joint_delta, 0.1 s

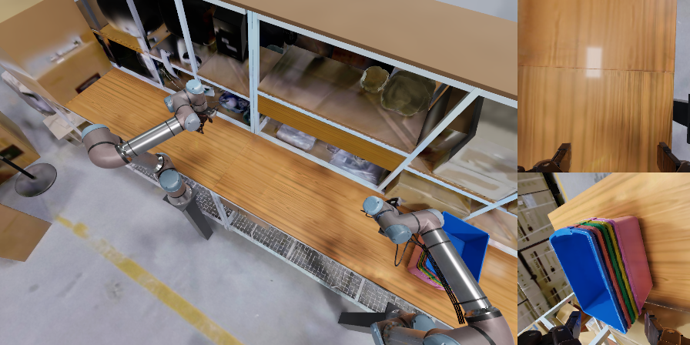R joints 132 -92 97 -71 -138 68, 336 -483 358, 31 -74 -60, 36 68 -64, 68. L joints 64 -114 109 -86 -91 -117, 346 680 322, 0 0 -100, -100 -4 0, 88. Camera -303 -58 1479, 41 25 -88, 51 -86 0

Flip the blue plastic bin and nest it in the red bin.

R509507493516495518501
